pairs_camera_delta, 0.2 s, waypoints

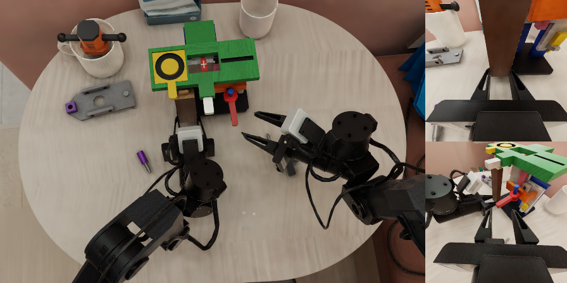R 80 -26 819, -84 -36 41, 47 -85 22, 35. L -49 -41 923, -11 -86 49, 99 -11 4, 36. Camera 910, 0 -26 -97

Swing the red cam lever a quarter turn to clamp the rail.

R: position x=+0 y=+0 z=+0 rotation rx=+0.0 ry=+0.0 rz=+0.0 grip=+1 | L: position x=+0 y=-14 z=+1 rotation rx=+1.0 ry=+0.5 rz=-0.2 grip=-36
